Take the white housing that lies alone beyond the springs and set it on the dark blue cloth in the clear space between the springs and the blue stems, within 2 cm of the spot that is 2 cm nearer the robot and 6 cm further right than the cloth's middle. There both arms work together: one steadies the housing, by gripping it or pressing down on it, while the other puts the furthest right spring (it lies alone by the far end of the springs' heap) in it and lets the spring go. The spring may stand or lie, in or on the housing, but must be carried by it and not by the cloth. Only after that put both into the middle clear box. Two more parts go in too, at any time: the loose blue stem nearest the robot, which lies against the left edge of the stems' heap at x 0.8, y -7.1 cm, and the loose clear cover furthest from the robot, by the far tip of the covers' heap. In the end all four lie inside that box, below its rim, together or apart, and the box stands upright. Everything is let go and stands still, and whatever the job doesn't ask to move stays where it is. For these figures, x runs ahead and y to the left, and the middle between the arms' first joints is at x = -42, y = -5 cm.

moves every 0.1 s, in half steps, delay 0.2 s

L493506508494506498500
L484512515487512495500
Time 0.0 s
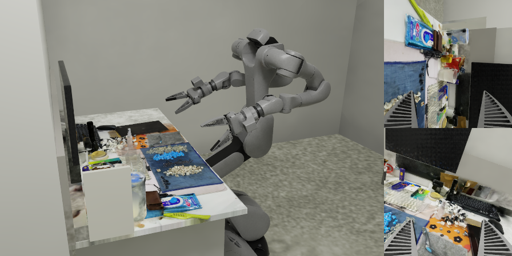C520 R467655753412535467456470585118e628618772 L511654634412537470466407485119e660619703

Re503504544 L468522531474522489485e517526419
Re504506559 L455530543465530485485e513538394
R503502497 L447536551459538483482
L444538554459540483490
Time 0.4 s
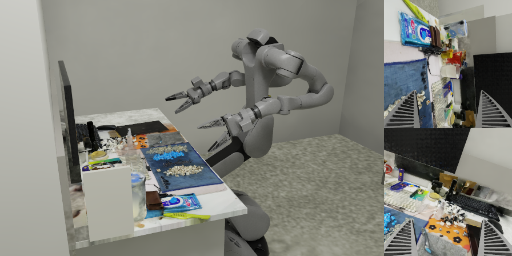C520 R467654753412535467457471585118e628619775 L507658638411539475460408501107e661622695

R499504491501494496494e488522555 L442536555457540482484
R498508482503488492494e475542570 L442536555457540482490
R495510456505472487481 L442536554456540482483
R492514440506462483485 L441536551456540482489
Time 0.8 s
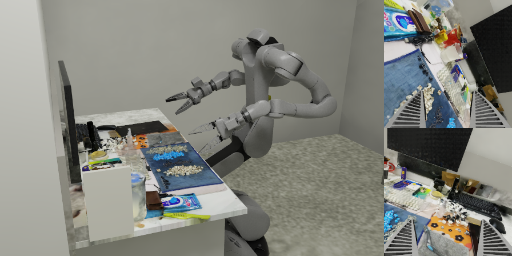C520 R468656753414537465453471584114e625622782 L496666649412545486454420537084e657632676

R485510429507456481476 L441534551456540482484
R483510424507454479484 L440534548455540484490
R480510425509452480475 L441532545455540484483
R479512429511452481484 L442534543455538484489
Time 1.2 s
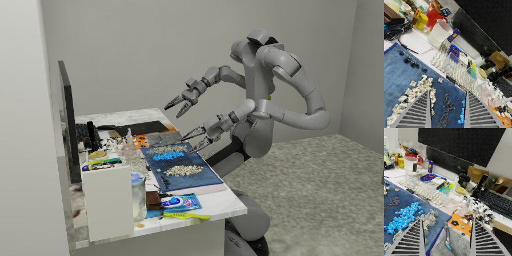C520 R468661741433551446429477566083e604641795 L486675661416554496459442570060e642643658

R477514434513452481474 L438532541455538484483
R476516436514452479483 L438530537455538484489
R475516444513456481478e308460550 L438526535455538484484e354520475
R470512453512462485487e333446539 L439526533456538486490e354510486
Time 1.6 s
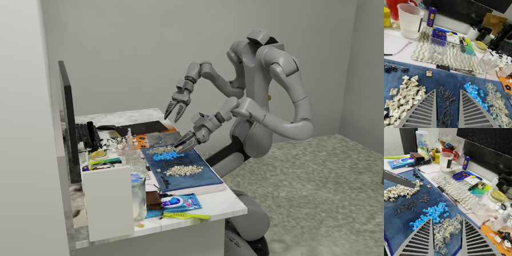C520 R468666725466563430407489536046e562652809 L476685672424565500476471593036e618649644

R469510474512474491488 L435528527467528490491
R470504489508484495500 L433536514477518494500
R481500500505494498500 L445532504488508498500
R485498507e478472530 L459524496
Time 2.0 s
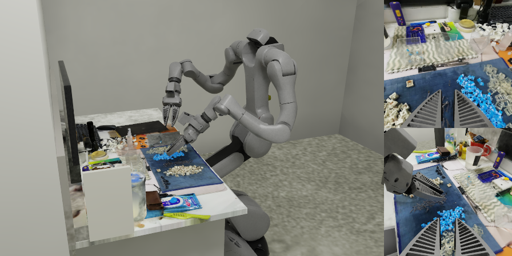C520 R467669714492570429401500511024e534646814 L465693680431572500497497600020e593651641

R491502507e489476530 L479512493
R488508515 L491502495
R492506510 L497500497
R492504510
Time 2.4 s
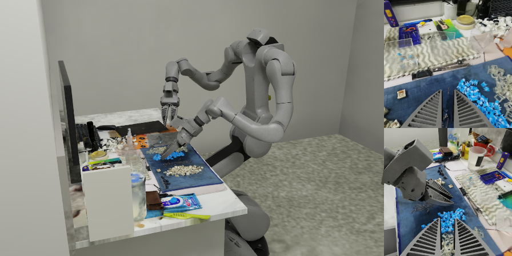C520 R466668713494570429400501509023e529642816 L459697681431573499499500600019e586650639

R493504508
R499502504
hold
hold
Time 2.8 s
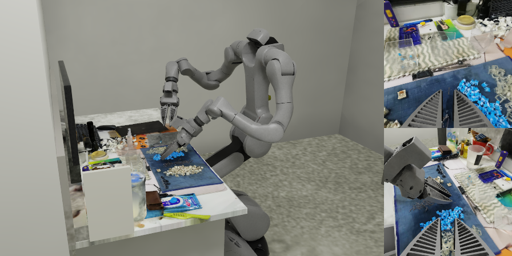C520 R465669715493571430400500509023e529642816 L459697680431573499499501600019e586650639

hold
hold
L489504502500500500490
L478508503500500500490
L471510502
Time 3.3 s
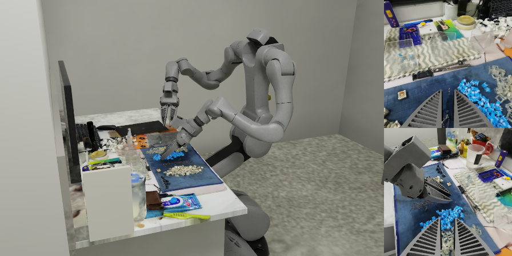C520 R465669715493571430400500510023e529641817 L459697680431573499499501600016e585650639

L470512502
L478512501
L489510500
L497510501
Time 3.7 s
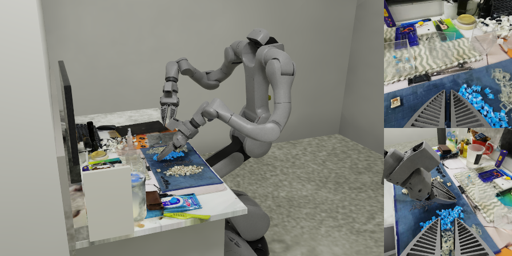C520 R465669715493571430400500510023e529641817 L454700681431573499499501600007e582649639

L500510500
L500508500
L500508500
L500506500
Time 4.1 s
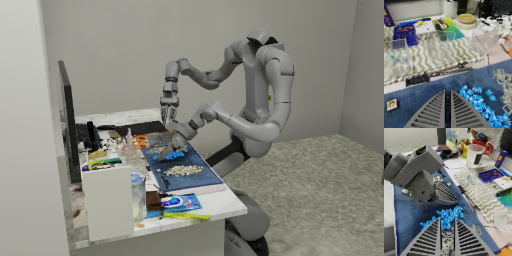C520 R465669715493571430400500510023e529641817 L453702681431572499499501600007e581649638

hold
hold
hold
hold
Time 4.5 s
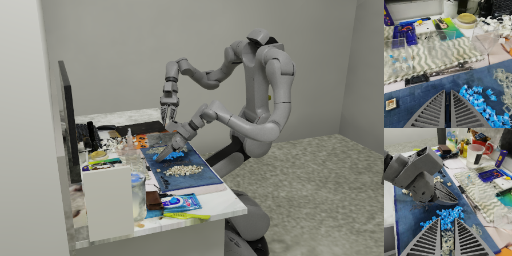C520 R465669715493571430400500510023e529641817 L453702681431572499499501600007e581648638

hold
L503502499500500500495
L503502499500500500495
hold
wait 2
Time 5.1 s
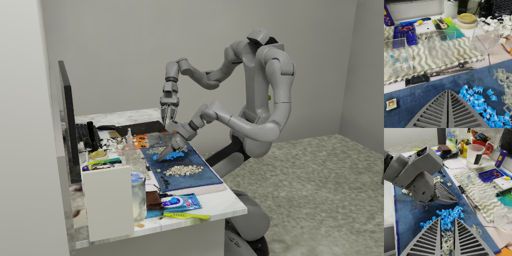C520 R465669715493571430400500510023e529641817 L453702681431572499499501600000e581648638

hold
L502490501
L502480501
L510456502
Re496480524 L516436502
Re494476530 L524450504502526501500
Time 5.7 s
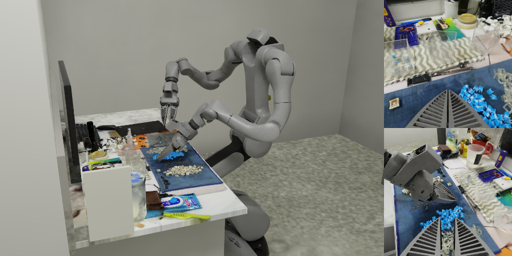C520 R465669715493571430400500510023e529641817 L454700680431573498499501600000e582648637

R495504507 L530472506504550501500
R497508486500496500500 L537484481499556504500
R493512472500492500500 L539486469498554506500e536350353
R482518445501484503500e443474488 L541488470496554505500e530348383
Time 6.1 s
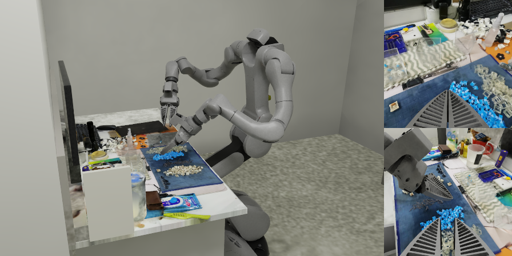C520 R465670714494571430400500509023e527639819 L460693684433572517522497598000e585640627

R472524424503480503500e423470472 L536484460495554507500
R458520410502476505500 L536484471498554506500
R449518399502474505500 L539486474498554506500
R446518389501474504500 L536482477500554506500
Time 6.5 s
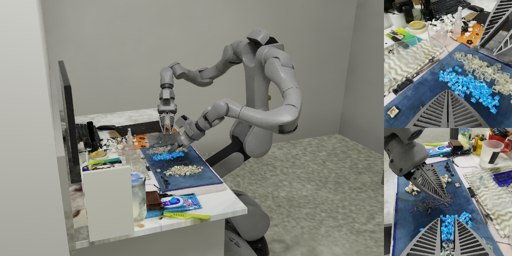C520 R466678702505573432400502495023e518637813 L470692682443570543559498581000e590615606

R445516387500474506500 L535482481502554505500
R449518384501472504500e423458389 L530480483502552507500
R453520383499472504500e428446376 L524480485502548507500
R456516397495482502500 L515482493501536504500
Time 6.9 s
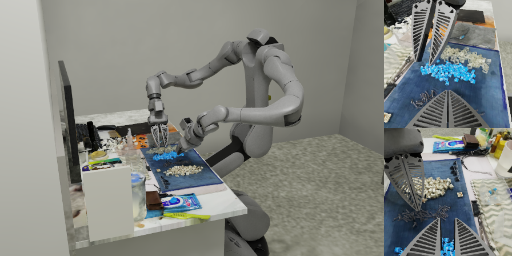C520 R460688682518577439404501473023e503634793 L480691679463569563585498552000e589605602

R474522408495492502500 L505482498501524504500
R488526438 L497486501501512504500
R493518459494504500500 L494490500
R488508481494506498500e494490500 L496494501
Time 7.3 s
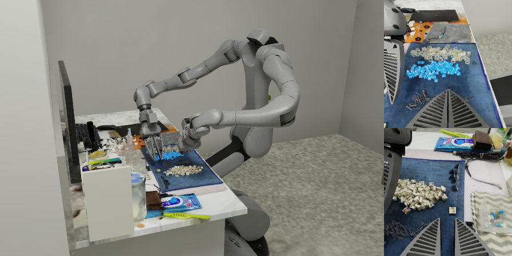C520 R457695664526578443409500459023e495628772 L485689677477568570595500532000e584605602

R486502491494506498500e490490509 L497494501
R478488496494506500500 L497494503
R479490499494508498500 L497494503
R484492498494508498500 L497496501
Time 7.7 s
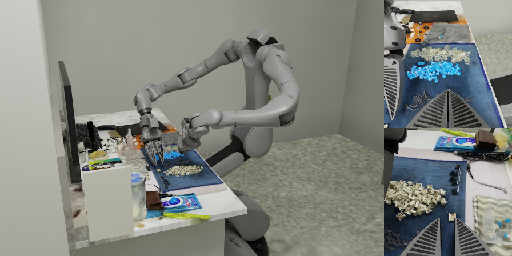C520 R458698661526578443409500458023e495627769 L485689677477568570595500531000e584605602

R486492497494508498500
R490496498
R496498499
hold
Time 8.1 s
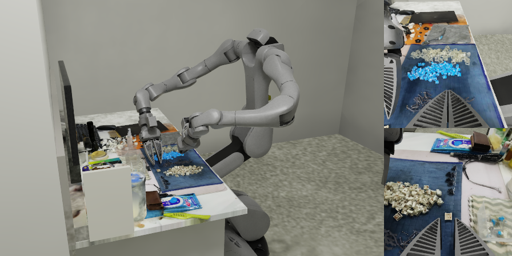C520 R456697661525577441408500461023e495627770 L484688677477568570595500531000e584604602

hold
hold
hold
hold
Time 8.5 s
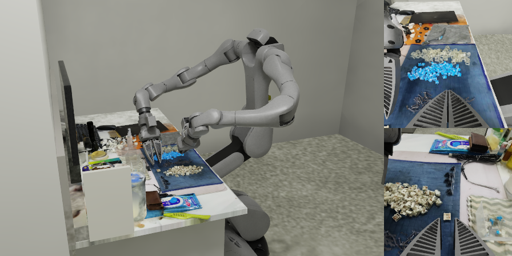C520 R455697661524577441408500461023e495627770 L484688677477568570595501531000e584604602

R505506491
R509512482
R512516479
R510518478
R507518486
R503516492e494494498
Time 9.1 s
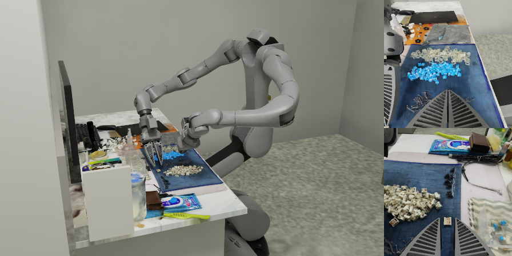C520 R457699658525576440408500462023e495627768 L484688677477568570595501531000e584604602

R498516499e492492504
R489504500 Le497488497
R491502501 Le497488497
L495494496
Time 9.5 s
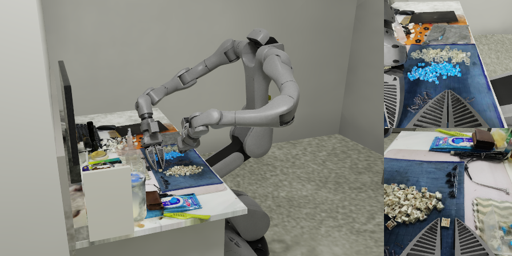C520 R458702656525577441408500462023e495627767 L485689677478568570595500530000e583604602

R496500499500500500495
R498500499500500500495 L503502503
R498500499499500502495
R500500500500500500495
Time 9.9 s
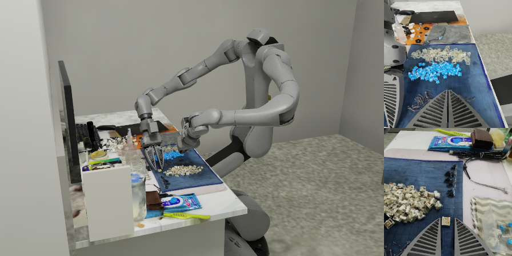C520 R458703656525576440408500462020e495627767 L484688677477568570595501530000e583603602

R500500500500500500495
R500500500500500500495
R500500500500500500495
R500500500500500500495
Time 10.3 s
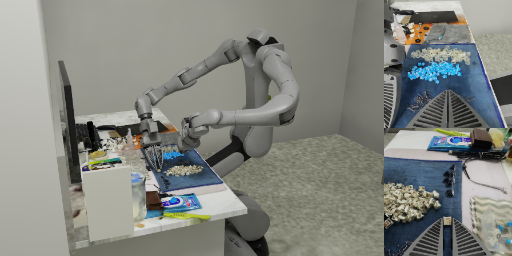C520 R457703656524576440408500462013e495627767 L484689677477568570595501530000e583603601

R500498500500500500495
R500488500500500500508
R500476500
R499450508
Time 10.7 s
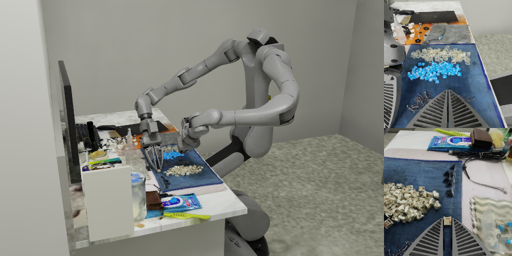C520 R458702656524576440408500462013e495627768 L484689677477568570595501530000e583603601

R499428515
R523446555499504502500
R548476590500508500500
R564506617503508499500e530514647
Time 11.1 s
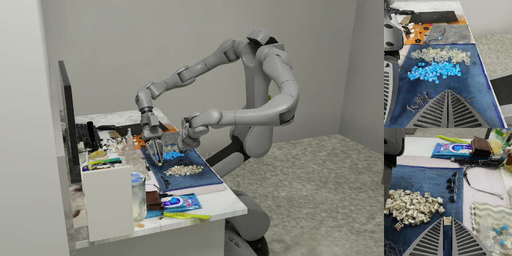C520 R459693659524576440408499462013e494626774 L484689677477568570595501530000e583603601

R567514620503508499500e542508643
R561512614502510501500
R561518607503510499500
R546534578503506497500 Le495490496
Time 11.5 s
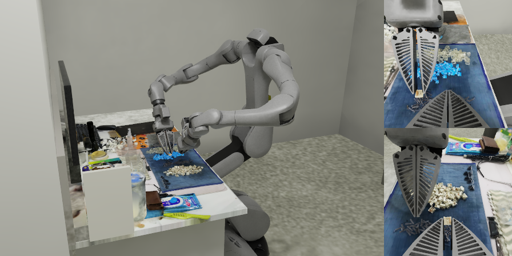C520 R471691678521576439406499466013e499627798 L484689677477568570595501530000e583603601

R528548553 Le495488496
R513542522 L491502507
R505538508 L491514524502500501500
R499530504 L487528542504500499500
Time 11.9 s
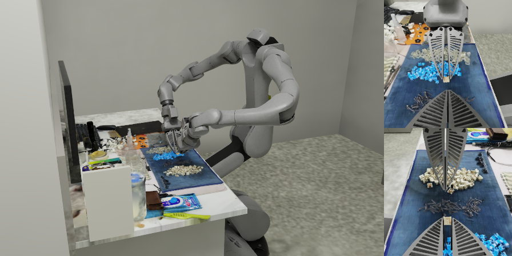C520 R479697691520577439405500469013e506627813 L484688677477568570595501530000e582602601

R497520501 L484538550504500499500
R496514499 L490534545
R496516499 L493528536502500501500
R498510499e510510497 L498520518
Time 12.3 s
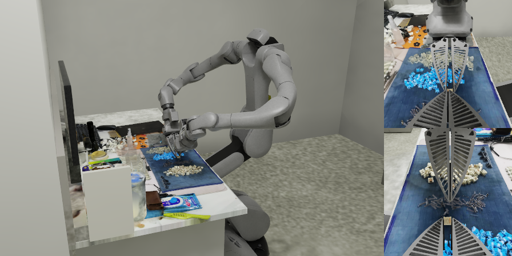C520 R480701692520577439405500470013e508629813 L481692685477565572595501530000e579607603

R497506501 L504514508
R499504502 L504508499
R497502503 L504508499
R497502503 L504508499
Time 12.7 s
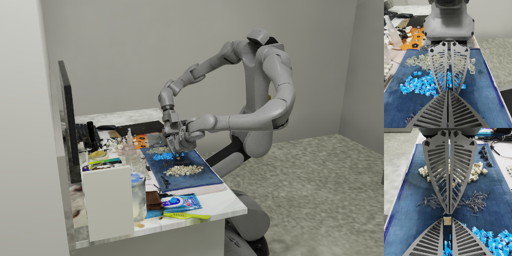C520 R480703691520576439405500469013e509630813 L480694689476565572595501531000e577609604

R497502503 L503508499
R497502503 L501504498
R497502503
R497502501
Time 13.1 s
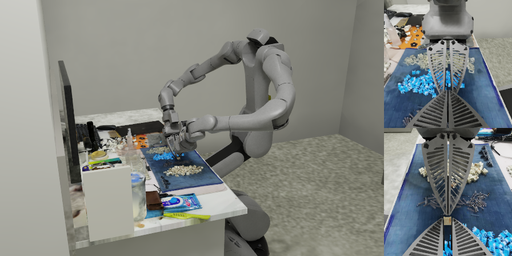C520 R480703691520576439405500469013e509630813 L480695689476565572595501530000e577609604

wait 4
L499506502
L498510506
L498510510
L500510513
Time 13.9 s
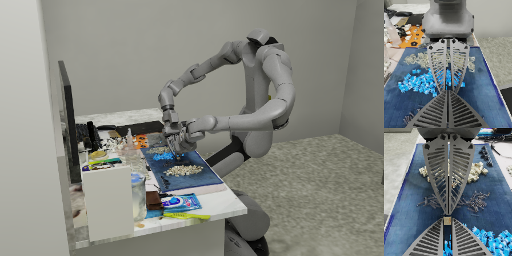C520 R480703691520576439405500469013e509630813 L480696689476565572595501530000e577609604

L500510511
L500512511
L502510507
L503506503
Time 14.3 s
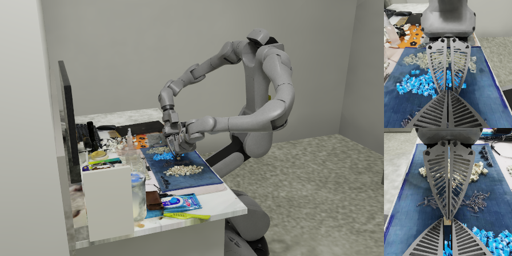C520 R480703691520576439405500469013e509630813 L480697690476565572595501530000e576611605

L502502501501500498508
L502502501501500498508
L503502503501500498508
L504502501
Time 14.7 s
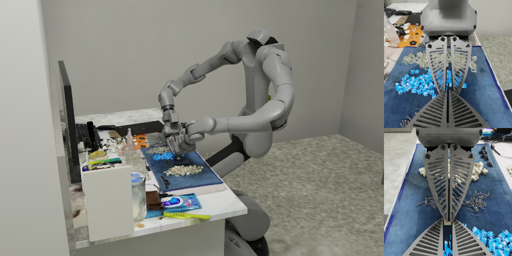C520 R480703691520576439405500469013e509630813 L479698691476565572595501531002e576611605

hold
hold
L504494495
L505486487
L508468471
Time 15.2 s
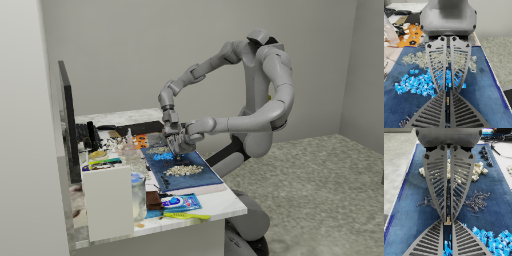C520 R480703691520576439405500469013e509630813 L480698691477565572595501530005e576611605

L511454457
L510458461
L505466468
L502480484
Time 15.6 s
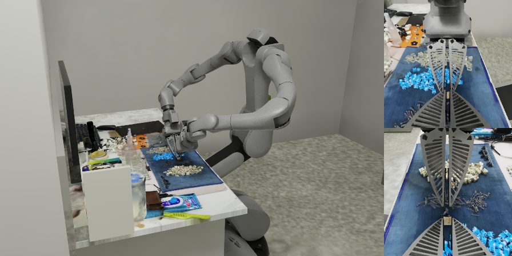C520 R480703691520576439405500469013e509630813 L482693685477565572595500531005e579607603

L498488495
L497492501
L497492501
L496492501
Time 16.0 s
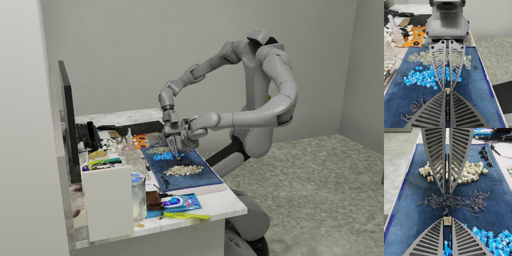C520 R480703691520576439405500469013e509630813 L483690682477566572595500531005e581605602

L496492501
L497494501
hold
hold
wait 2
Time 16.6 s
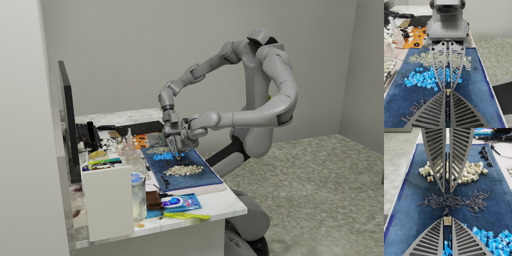C520 R480703691520576439405500469013e509630813 L483690682477565572595500531005e581604602

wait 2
R497492501
R497482501
R497456503
R497434501
R465426492502510501500
R436430483506520502500
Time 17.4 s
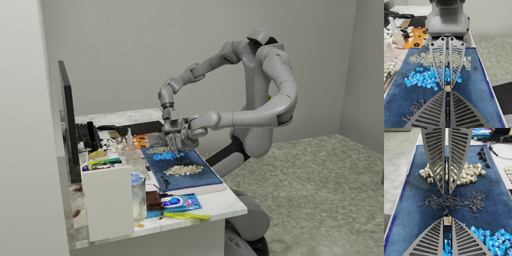C520 R479698692519577439405500470013e508629813 L483690682477565572595500531005e581604602

R409436469508528503500
R399446461510530502500
R392448459510532502500e450492408 L492508510494500498513
R392448459510532502500e452486402 L486514521486502497513
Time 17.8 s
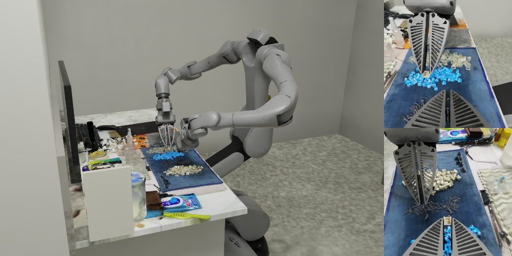C520 R465687690509581442401501485013e501626806 L483690682477565572595500531005e580605602

R392458457508530501500 L478526537475504493507
R390468458508526503500 L470530549469506491500
R400488464504512501500 L469518544474506495500
R410500467 L474508535482504498500
